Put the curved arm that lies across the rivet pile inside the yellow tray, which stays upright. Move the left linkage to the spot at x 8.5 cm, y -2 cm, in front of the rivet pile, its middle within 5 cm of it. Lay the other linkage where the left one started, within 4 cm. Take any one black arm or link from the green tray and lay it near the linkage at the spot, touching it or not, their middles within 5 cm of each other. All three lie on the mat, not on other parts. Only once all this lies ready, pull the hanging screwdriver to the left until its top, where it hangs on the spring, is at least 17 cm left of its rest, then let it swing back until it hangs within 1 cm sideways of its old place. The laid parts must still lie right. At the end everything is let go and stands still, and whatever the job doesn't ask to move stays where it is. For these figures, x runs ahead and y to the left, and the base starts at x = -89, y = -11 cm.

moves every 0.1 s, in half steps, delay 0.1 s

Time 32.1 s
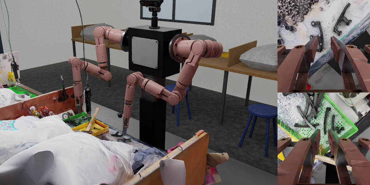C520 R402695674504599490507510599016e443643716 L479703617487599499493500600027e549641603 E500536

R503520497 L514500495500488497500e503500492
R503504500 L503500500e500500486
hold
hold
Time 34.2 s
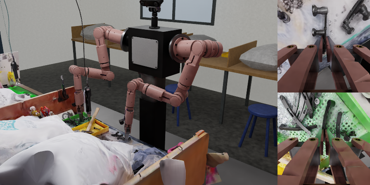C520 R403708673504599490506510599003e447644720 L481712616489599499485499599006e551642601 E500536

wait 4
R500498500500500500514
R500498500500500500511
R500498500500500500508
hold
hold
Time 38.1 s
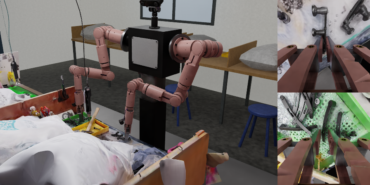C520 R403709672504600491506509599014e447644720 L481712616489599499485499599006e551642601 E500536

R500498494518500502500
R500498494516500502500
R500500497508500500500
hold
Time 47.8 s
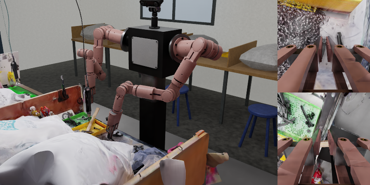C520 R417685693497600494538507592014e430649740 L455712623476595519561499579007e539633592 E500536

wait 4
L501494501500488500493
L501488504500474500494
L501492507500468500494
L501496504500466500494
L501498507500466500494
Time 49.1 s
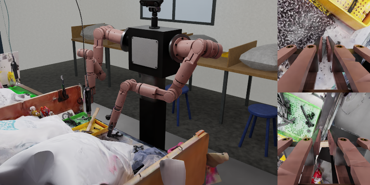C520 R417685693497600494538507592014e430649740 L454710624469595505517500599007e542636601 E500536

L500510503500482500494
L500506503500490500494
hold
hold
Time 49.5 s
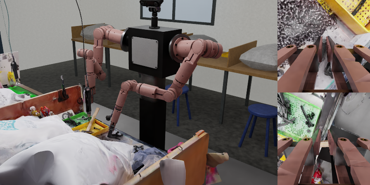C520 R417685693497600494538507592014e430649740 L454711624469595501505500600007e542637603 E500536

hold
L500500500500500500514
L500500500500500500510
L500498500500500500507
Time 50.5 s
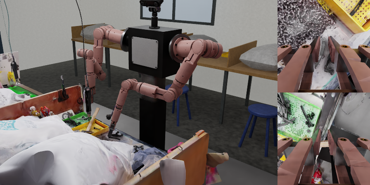C520 R417685693497600494538507592014e430649740 L456708624469595502505500600016e543637603 E500536

L517436500
L507434507503502506540
L498434513504506513540
L486434520505510523540
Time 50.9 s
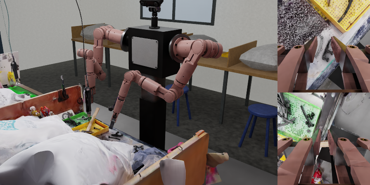C520 R417685693497600494538507592014e430649740 L458694626466594503507499600038e544638603 E500536

L474434525508512531534
L474436528508512531521
L474438528508512531510
L470438529508514531500
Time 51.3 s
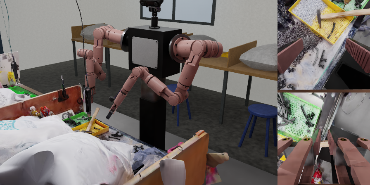C520 R417685693497600494538507592014e430649740 L452679631446583512516496599080e550641601 E500536

L471436528508514531500
L471436528508512531500e535516513
L471436528508512531500e536516523
L473438529509512533500
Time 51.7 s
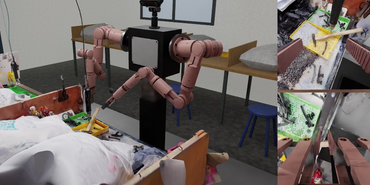C520 R417685693497600494538507592014e430649740 L446665638429566524528496596080e556645599 E500536

L471438528508512531500
L473438526508512531500
L471434528508514531500e520506509
L478450521507510524500e514504517
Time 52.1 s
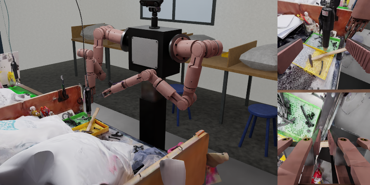C520 R417685693497600494538507592014e430649740 L439650645418545535539498592080e561646599 E500536

L483460517507506518500
L491482508501504510500
hold
hold
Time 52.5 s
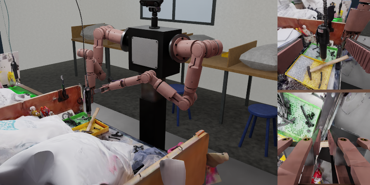C520 R417685693497600494538507592014e430649740 L436643648415533540543499590080e563647600 E500536

hold
L483504505
L467510512
L450516518
L436522523
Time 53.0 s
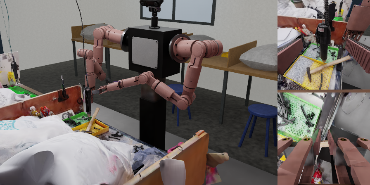C520 R417685693497600494538507592014e430649740 L431647649415534540543500591080e560646601 E500536

L442518523
L449516522
L459514518
L467510515
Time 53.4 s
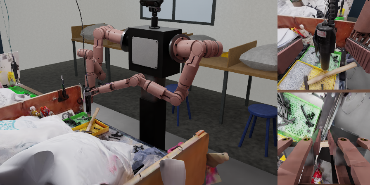C520 R417685693497600494538507592014e430649740 L419651654415534540542500591080e552642605 E500536

L481504510500500500460
L496500501500500500460
L500500500500500500460
L500498500500500500460
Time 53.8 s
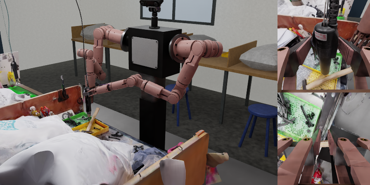C520 R417685693497600494538507592014e430649740 L416653656415534540542500591052e549641607 E500536

L500498500500500500460
L500500500500500500460
hold
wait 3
L513496487
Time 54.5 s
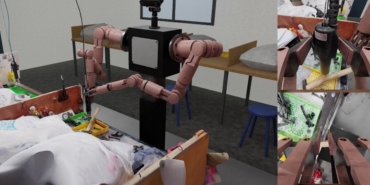C520 R417685693497600494538507592014e430649740 L416653656415534540542500591052e549641606 E500536

L527494474
L547494457
L560494444
L566500439
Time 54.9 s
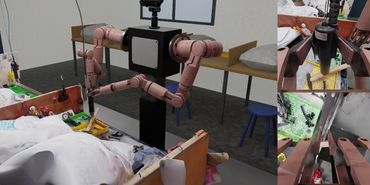C520 R417685693497600494538507592014e430649740 L424651648415534540542499591052e555644600 E500536

L567502437
L569504436
L569504436
L566504439
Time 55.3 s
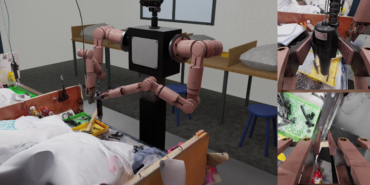C520 R417685693497600494538507592014e430649740 L439651635415534540543500590052e569647588 E500536

L563502439
L549502453
L533502468e537498484
L516500485e518500499
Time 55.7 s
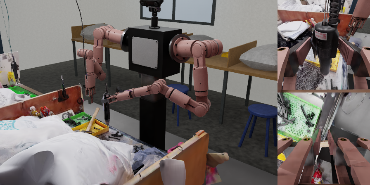C520 R417685693497600494538507592014e430649740 L450651623415534540543500590052e580646578 E500536

L504500496
hold
hold
L500498500500500500530
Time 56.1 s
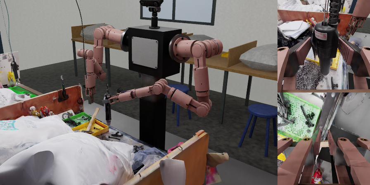C520 R417685693497600494538507592014e430649740 L451651622415534540543500590052e582647578 E500536

L500498500500500500530
L500500500500500500527
L500500500500500500509
hold
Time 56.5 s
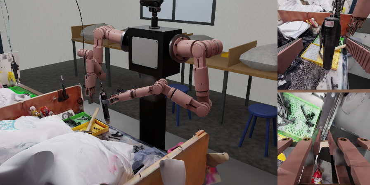C520 R417685693497600494538507592014e430649740 L451651622415534540543500590081e582647578 E500536

hold
hold
L516494493
L531488486
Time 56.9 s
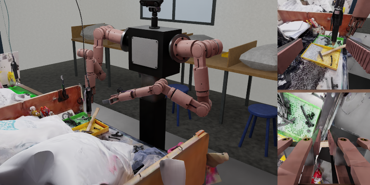C520 R417685693497600494538507592014e430649740 L452650622415534540543500590081e583646577 E500536

L543484481
L548480478
L541484479
L534488483
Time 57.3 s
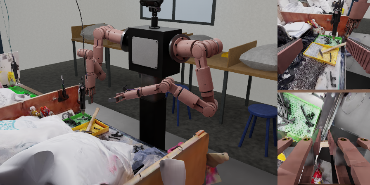C520 R417685693497600494538507592014e430649740 L461646618415533540543500590081e590645574 E500536

L518494493
L504500499
hold
hold
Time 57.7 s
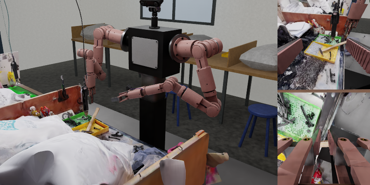C520 R417685693497600494538507592014e430649740 L464645616415533540543500590081e594644572 E500536

hold
hold
hold
hold
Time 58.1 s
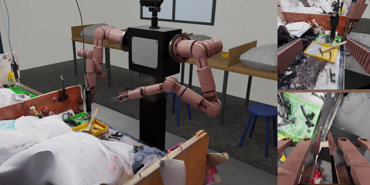C520 R417685693497600494538507592014e430649740 L464645616415534540543500590081e594644572 E500536

hold
hold
hold
hold
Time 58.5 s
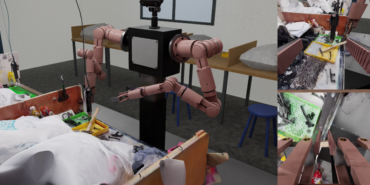C520 R417685693497600494538507592014e430649740 L464645616415534540543500590081e594644572 E500536

hold
hold
hold
hold
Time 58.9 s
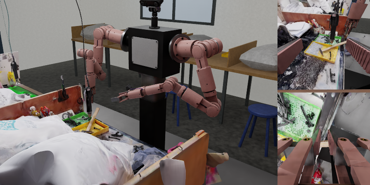C520 R417685693497600494538507592014e430649740 L464645616415534540543500590081e594644572 E500536

done
